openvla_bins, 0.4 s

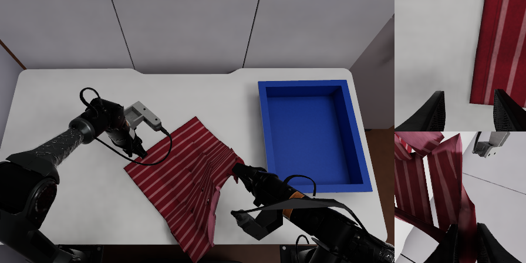R 92 86 676, -64 -39 66, -48 -47 -74, 12. L -195 38 905, 4 35 93, 74 62 -27, 36. Camera 951, 0 -38 -93

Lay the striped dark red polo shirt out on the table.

128 128 128 128 128 128 0 136 132 139 123 129 141 90
